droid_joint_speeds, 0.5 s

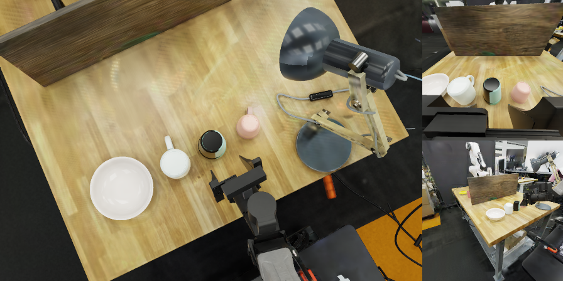R joints -15 109 41 46 -13 -4, 451 -84 86, 93 -1 -37, -2 -100 -2, 74. Camera 388 -4 1135, 13 -7 -99, -48 -88 0

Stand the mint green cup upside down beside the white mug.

[-0.01, -0.19, 0.05, -0.23, -0.03, 0.00, 0.00]
